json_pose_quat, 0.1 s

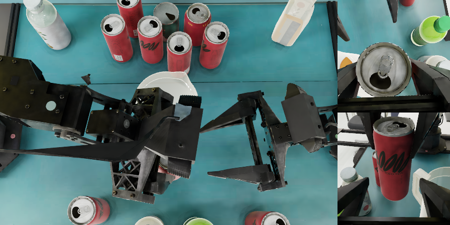R -73 -55 276, -16 96 -21, 99 17 0, 64. L -86 2 294, -11 -54 -84, -98 18 1, 55. Camera -165 6 807, 28 1 -96, 0 -100 -1
{"right": {"position": [-0.073, -0.055, 0.276], "rotation": [0.480, -0.502, -0.594, -0.406], "gripper": 0.064}, "left": {"position": [-0.086, 0.002, 0.294], "rotation": [0.224, 0.616, -0.734, 0.178], "gripper": 0.055}}

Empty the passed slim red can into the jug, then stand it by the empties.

{"right": {"position": [-0.073, -0.055, 0.275], "gripper": 0.065}, "left": {"position": [-0.086, 0.001, 0.310], "rotation": [0.237, 0.612, -0.731, 0.189], "gripper": 0.043}}
